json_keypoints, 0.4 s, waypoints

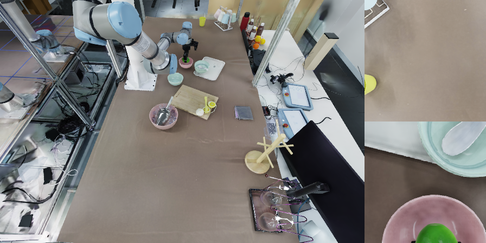R 379 214 71, 0 0 -100, -16 -99 0, 51. L 469 805 271, 11 4 -99, -20 -98 -6, 88. Camera 408 -1129 1009, -2 57 -82, 100 5 1
{"right": {"points": [379.0, 214.1, 190.7, 384.4, 249.3, 70.7, 373.1, 178.8, 70.7]}, "left": {"points": [456.0, 800.8, 390.1, 458.4, 752.4, 267.8, 479.8, 857.7, 274.0]}}

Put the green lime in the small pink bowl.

{"right": {"points": [378.1, 215.0, 171.7, 380.3, 230.3, 51.7, 375.4, 199.6, 51.7]}}
